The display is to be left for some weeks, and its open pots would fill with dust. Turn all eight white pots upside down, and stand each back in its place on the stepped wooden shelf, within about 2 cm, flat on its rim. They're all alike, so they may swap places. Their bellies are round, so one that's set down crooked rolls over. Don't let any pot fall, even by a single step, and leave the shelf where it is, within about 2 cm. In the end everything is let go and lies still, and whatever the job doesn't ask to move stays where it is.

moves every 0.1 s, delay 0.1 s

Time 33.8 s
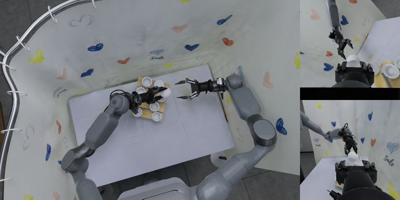C579 R534822330402517492491498600076e623759261 L523825329584545531477580445060e410802233

R498500499491508509500 L501496505495496490500
R496500500490510511500 L501494506495495487500
R497502498491508509500 L501497504496495489500
R499503497493505506500 L500499502496496492500
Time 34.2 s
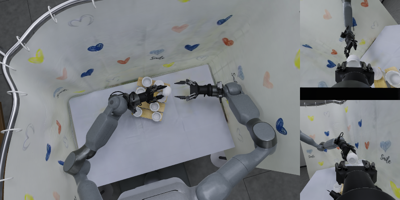C579 R533821331400502503503510599076e624762258 L523823331588534533493578438060e411806230

R500500499497503503500 L500498502498498496500
Re503505495 L500499502
Re502504496 L500498502
L500498502
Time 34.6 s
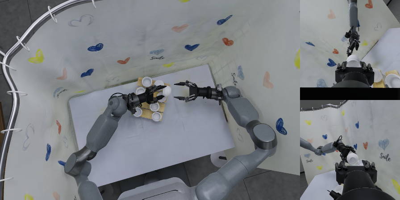C579 R533822331400499507506514599076e625764257 L523824331589530534499577436060e412808229

L500498502
L500498502
L500499502
L500499501
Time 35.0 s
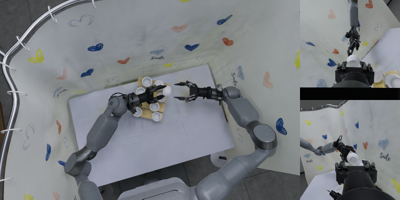C579 R533822331400499507507514599076e625764257 L523823331589530535499577436060e412808229

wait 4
R489501500
R479501500
R471500498
R469498499
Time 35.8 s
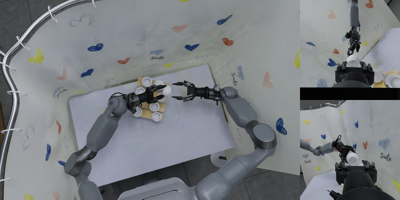C579 R528822331400499508508515599076e625764257 L523823331589530535499577436060e412808229

R477498499500499501494
R484498499500499501494
R492500500501499500493
R496499499e501506498
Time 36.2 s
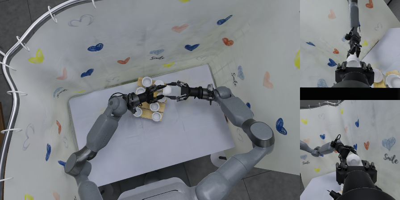C579 R521822331400498507507515599071e623765259 L523823331589530535499577436060e412808229

R498499500500500500483e502506496
R501500501500501500485 Le496495502
R501502498500500500490 Le496495502
R500502499500500500493
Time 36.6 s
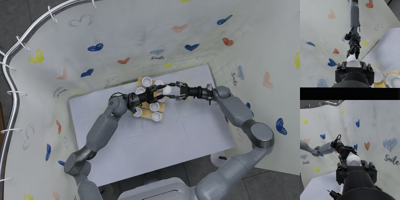C579 R520821331400498507507514599061e624766259 L524823331589530535499577436060e411808229

R500502499500500500493 L499500500500500500517
R500502499500500500493 L499500500500500500516
R502501499500499499490 L495499498500500501512
R504499500 L491499496
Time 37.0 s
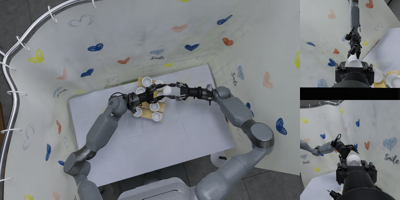C579 R520822331400499507507514599061e624766259 L523823331589530535499577436074e411807229

R506499500505495496490 L486499492504502506500
R508500499508492492490 L483499489506503511500
R507499501510491490490e498498503 L485499485508504513500
R505500499511489489490e497498504 L487501483508505514500
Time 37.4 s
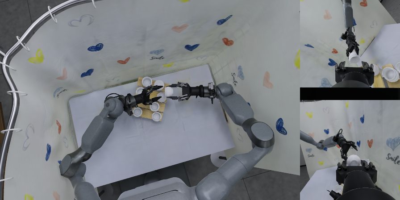C579 R523824329400508498498507600061e623765260 L517822328586537535489580441076e405804227

R502500500511489490490 L492506481508505515500
R498501498511489490490 L496507482509504515500
R494501497512489490490 L501511478508505515500
R492502496511489490490 L502513477507505514500
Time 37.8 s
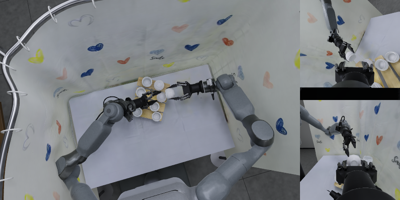C579 R524827327405526484482494598061e621763262 L513824322578550536468582453076e400800226

R490503494511488490490 L503513477508504514495
R488503494511488489490 L503514477508504515495
R486503494511488489490 L505513476508505515500
R484502494511488490490 L505513478508505514500
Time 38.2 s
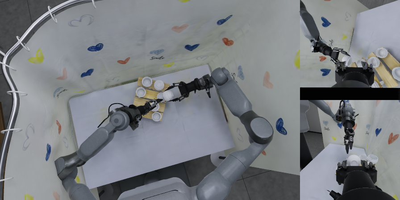C579 R522831324415546474464484592061e619760265 L514829313568562539449579465072e398798226

R482503493511488490490 L504516478507505514500
R481504492511488490490 L503517478507504515500
R477505492511488490490 L503518479508505514500
R476506492510488489490 L505519479508506514500
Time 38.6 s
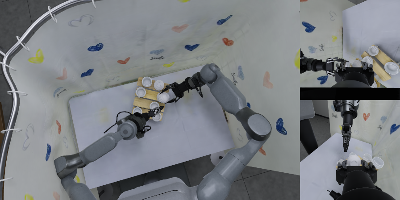C579 R516835321429563470446478581061e615756270 L514836306556570544431569477071e398796227

R473507490510488489490 L502523481507504515500
R471508490511488490490 L503523482507505514500
R469510488511487490490e474485519 L501525483508505514500e508507502
R468511488510487489490e469484521 L499527484508504514500e509508502
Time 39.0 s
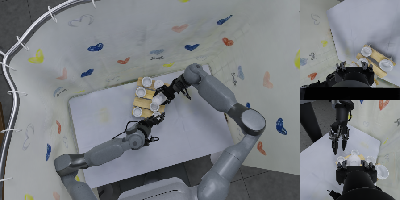C579 R507841318446579470430478568061e607753276 L514844300543575550417555490071e400797229

R469512489510487488490 L500529483506505514500
R468512489510487489490 L498529485507505515500
R471514490510486490490 L496528490507504515500
R473515492510487490490 L496528492506504514500
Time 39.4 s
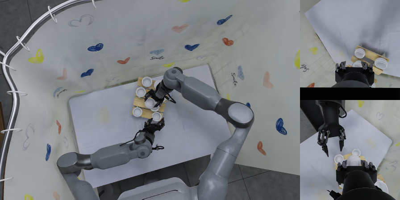C579 R497847315466591475416483552061e595748283 L512854295530576557407536501071e403799231

R482509495506492494490 L498518496504503508500
R486508497505493494490 L498517498503502507500
R491512502507493493490 L497516501505502509500
R489511499506492494490 L498517499504503509500
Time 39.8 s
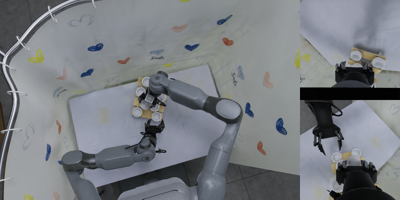C579 R491853314479596481409488540061e584747288 L511861295522575562403523507071e407800233

R492506498503495496490 L499512499502502506500
R494505500504495496490 L498509500502501506500
R497506503505495495490 L499508501503502507500
R496505501504495495490 L500509501503502507500
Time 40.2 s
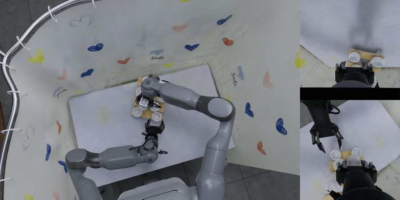C579 R489857314488598486405493532061e577746290 L510865296517574565401514510071e410801235

R496505501504495496490 L499508501503502506500e507506500
R496504501504496496490 L499508501503502505500e505506499
R497504501504496496490 L499508500502501506500
R497504502504494496490 L500507501503502507500
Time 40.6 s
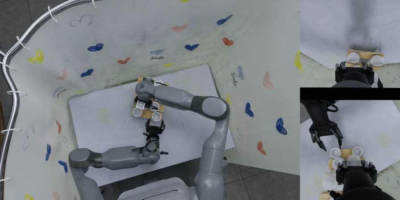C579 R488859315495599491403497526061e571746291 L510867297512572569401505512071e413802235

R498502501503496497490e488492501 L501505500502502504500
Re493493500 L498504499
R498498501
R498498500
